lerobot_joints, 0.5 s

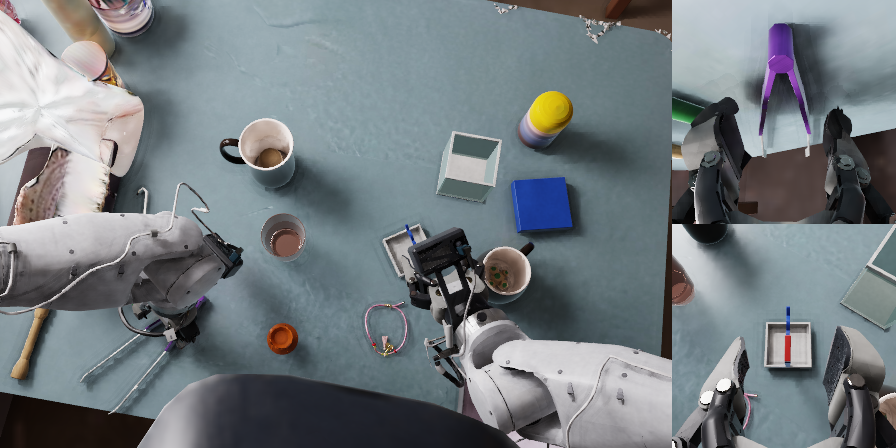R joints 8 -45 -55 -120 12 37 -27, 389 -100 119, 70 47 -54, 56 -83 -1, 63. L joints 12 -45 25 -103 6 26 -70, 231 258 23, -28 20 -94, -58 -81 0, 63. Camera 189 -6 1039, 23 4 -97, 17 -99 0
{"right_j1.pos": 8.1, "right_j2.pos": -45.2, "right_j3.pos": -54.9, "right_j4.pos": -120.1, "right_j5.pos": 11.5, "right_j6.pos": 37.3, "right_j7.pos": -27.4, "right_grip.pos": 52, "left_j1.pos": 12.1, "left_j2.pos": -45.0, "left_j3.pos": 24.8, "left_j4.pos": -102.9, "left_j5.pos": 5.9, "left_j6.pos": 25.8, "left_j7.pos": -70.0, "left_grip.pos": 52}

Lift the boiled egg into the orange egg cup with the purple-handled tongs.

{"right_j1.pos": 8.1, "right_j2.pos": -45.2, "right_j3.pos": -54.9, "right_j4.pos": -120.1, "right_j5.pos": 11.5, "right_j6.pos": 37.3, "right_j7.pos": -27.4, "right_grip.pos": 53, "left_j1.pos": 11.6, "left_j2.pos": -46.2, "left_j3.pos": 27.4, "left_j4.pos": -101.6, "left_j5.pos": 4.4, "left_j6.pos": 25.5, "left_j7.pos": -67.5, "left_grip.pos": 51}
